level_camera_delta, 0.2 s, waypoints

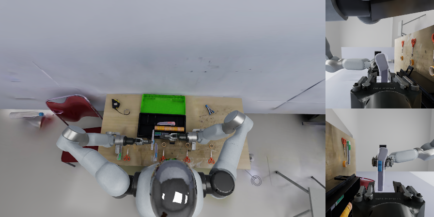R -4 1264 257, -100 0 2, 0 -100 0, 43. L -73 1267 218, 100 5 -5, -5 100 0, 29. Camera 1465, 0 94 35, 100 0 0

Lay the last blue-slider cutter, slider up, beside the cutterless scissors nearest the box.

R487500496500499500501 L499496496500495495471
